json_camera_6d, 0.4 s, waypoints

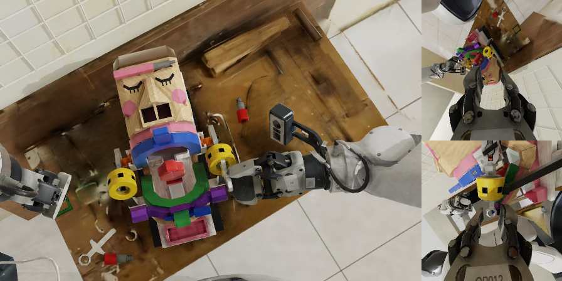R 37 64 905, -99 10 5, 11 67 74, 32. L -216 67 734, 19 23 95, -93 -27 25, 39. Camera 1114, 0 -26 -97
{"right": {"position": [0.037, 0.064, 0.905], "rotation": [-0.046, -0.737, 0.674, 0.105, 0.668, 0.737], "gripper": 0.032}, "left": {"position": [-0.216, 0.067, 0.734], "rotation": [-0.313, 0.936, -0.161, -0.930, -0.268, 0.251], "gripper": 0.039}}

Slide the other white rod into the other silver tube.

{"right": {"position": [0.047, 0.064, 0.901], "rotation": [-0.045, -0.741, 0.670, 0.109, 0.663, 0.740], "gripper": 0.034}, "left": {"position": [-0.216, 0.072, 0.745], "rotation": [-0.319, 0.933, -0.166, -0.929, -0.274, 0.249], "gripper": 0.036}}
